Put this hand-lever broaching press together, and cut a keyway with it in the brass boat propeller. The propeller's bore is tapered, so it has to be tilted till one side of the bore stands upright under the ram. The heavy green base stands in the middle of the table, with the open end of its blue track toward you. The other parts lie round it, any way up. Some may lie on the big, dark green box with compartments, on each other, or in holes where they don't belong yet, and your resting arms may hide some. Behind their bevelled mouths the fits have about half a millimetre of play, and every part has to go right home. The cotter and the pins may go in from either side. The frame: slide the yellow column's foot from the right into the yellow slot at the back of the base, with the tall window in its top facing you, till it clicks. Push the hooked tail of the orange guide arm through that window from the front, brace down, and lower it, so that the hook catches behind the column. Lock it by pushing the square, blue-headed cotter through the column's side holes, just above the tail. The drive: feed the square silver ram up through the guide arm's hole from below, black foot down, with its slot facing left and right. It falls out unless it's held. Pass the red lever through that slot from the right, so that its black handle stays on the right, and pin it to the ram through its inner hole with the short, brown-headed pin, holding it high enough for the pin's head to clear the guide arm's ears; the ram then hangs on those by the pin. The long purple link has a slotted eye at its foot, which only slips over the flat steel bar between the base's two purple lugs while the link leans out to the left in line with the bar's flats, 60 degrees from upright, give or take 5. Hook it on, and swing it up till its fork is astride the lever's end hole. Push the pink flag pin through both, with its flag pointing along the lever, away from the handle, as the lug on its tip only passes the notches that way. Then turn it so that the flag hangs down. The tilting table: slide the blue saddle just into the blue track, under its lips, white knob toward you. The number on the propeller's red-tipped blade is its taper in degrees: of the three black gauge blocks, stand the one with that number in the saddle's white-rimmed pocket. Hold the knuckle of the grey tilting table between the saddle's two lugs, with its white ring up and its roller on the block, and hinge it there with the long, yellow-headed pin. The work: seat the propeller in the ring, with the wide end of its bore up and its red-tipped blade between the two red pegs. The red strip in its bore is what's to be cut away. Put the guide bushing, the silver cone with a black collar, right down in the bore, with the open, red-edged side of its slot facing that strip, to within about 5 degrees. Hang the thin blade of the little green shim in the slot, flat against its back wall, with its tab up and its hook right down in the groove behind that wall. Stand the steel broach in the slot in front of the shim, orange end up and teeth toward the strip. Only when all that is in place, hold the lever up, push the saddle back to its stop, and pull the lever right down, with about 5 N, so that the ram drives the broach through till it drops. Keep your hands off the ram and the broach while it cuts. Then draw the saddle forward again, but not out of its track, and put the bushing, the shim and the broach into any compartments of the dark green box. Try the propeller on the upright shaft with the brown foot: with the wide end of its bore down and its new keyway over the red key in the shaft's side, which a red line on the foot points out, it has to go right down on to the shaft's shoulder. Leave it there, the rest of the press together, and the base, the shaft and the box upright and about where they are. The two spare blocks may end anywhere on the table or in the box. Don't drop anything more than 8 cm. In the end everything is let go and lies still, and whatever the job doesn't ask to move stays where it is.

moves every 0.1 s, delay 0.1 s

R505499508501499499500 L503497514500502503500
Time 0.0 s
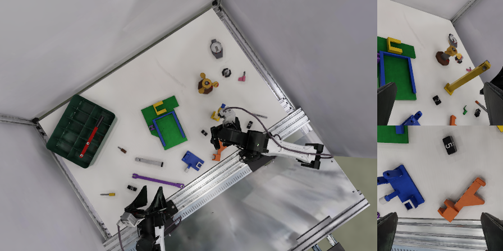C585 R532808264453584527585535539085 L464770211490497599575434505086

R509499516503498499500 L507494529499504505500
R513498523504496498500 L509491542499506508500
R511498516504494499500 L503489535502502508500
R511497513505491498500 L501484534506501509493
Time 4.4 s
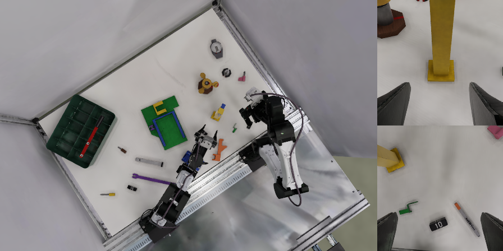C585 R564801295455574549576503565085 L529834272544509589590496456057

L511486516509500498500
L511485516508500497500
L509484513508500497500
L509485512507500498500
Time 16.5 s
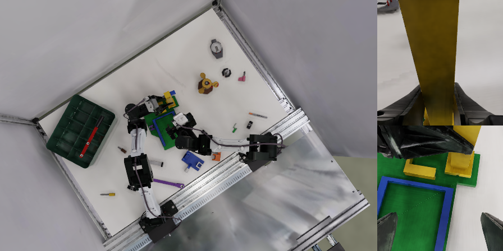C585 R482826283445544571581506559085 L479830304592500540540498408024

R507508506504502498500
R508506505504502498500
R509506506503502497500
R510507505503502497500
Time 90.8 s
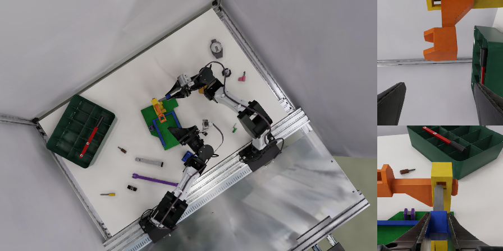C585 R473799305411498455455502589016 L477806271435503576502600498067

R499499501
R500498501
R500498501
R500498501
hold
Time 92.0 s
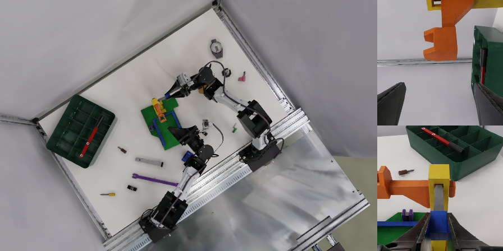C585 R473798305411497455455501589016 L477806271435503576502600498067

R491503495
R491503495
R489503494
R500500500500500500490
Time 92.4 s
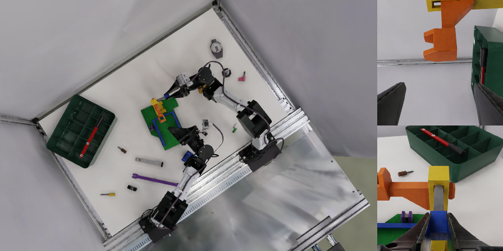C585 R472798305411497455455501589016 L477806271435503576502600498067

hold
R501500500
hold
R499501499
R497501500
R495501499
R493501497
R491501496
R489501495
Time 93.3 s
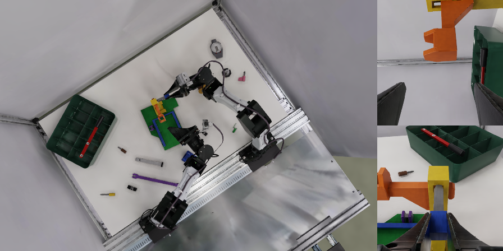C585 R472798305411497455455501589016 L477806271435503576502600498067

R487501494
R500500500
R500500500
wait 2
R498499499
R497498499
R495498498
R493498496
R491498495
R489498494
R487498492
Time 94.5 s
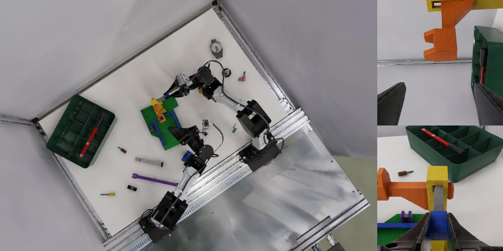C585 R472798305411497455455501589016 L477806271435503576502600498067

R486499491
R484499490
R482500489501501500490
R480500487
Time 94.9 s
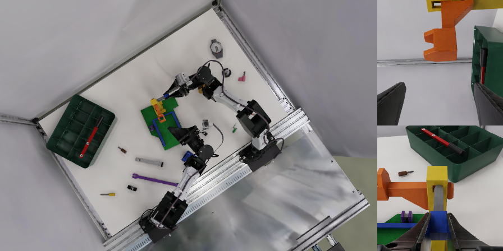C585 R472797305411498455455502589016 L477806271435503576502600498067

R479501486501501499490
R479502485
R479503485
R500500500500500500490
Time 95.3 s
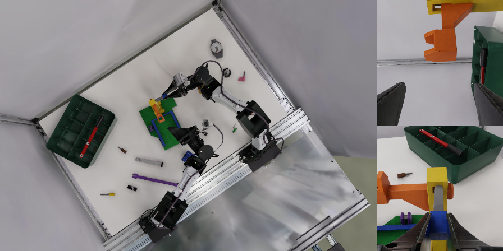C585 R470797305410498456456503590016 L477806271435503576502600498067

R500500500
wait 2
R501500501501499501490
R501499503502499502490
R504500505503498502490
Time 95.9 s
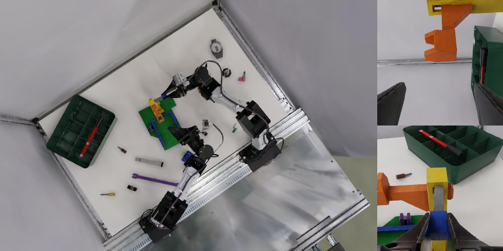C585 R469797305410498456456503590016 L477806271435503576502600498067

R507501506503497501490
R509501507503496501490
R509501505502496501490
R509504503501495500490
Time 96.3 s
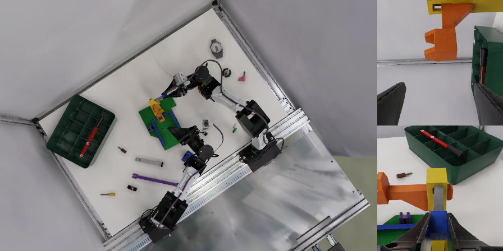C585 R470797306411498454454501589016 L477806271435503576502600498067

R509506501500494499490
R509506500500495499490
R507504500500496499490
R506502500
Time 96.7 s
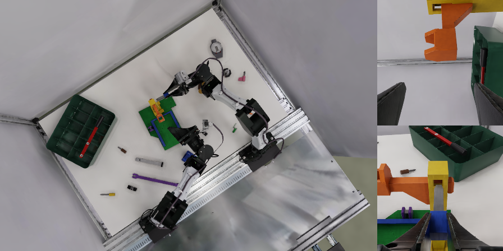C585 R471798306413498452451502587016 L477806271435503576502600498067

R505502501
R504502502
R504502502
R504502502
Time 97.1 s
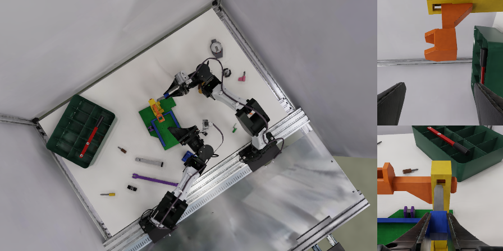C585 R472798306413498450450502587016 L477806271435503576502600498067

R503502502
R502502501
R501501501
hold
